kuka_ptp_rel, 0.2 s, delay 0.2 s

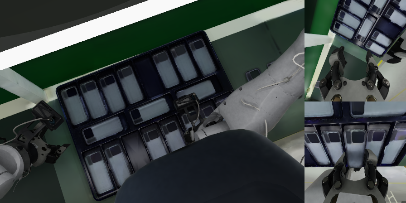R joints -156 64 123 -135 95 42 -37, 227 -146 71, 21 0 -98, 1 -100 0, 52. L joints 9 -5 -5 -126 13 -18 -51, 339 238 213, 24 -39 -89, -86 -50 -1, 60. Camera 193 19 1003, 18 -7 -98, -37 -93 0

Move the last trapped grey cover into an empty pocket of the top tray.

R: PTP_REL {A1 1.14, A2 1.76, A3 -1.12, A4 0.05, A5 0.64, A6 -1.58, A7 0.21}
R: GRIP(38.2)
L: PTP_REL {A1 0.44, A2 3.54, A3 0.53, A4 1.07, A5 0.43, A6 -2.28, A7 2.36}
L: GRIP(68.0)
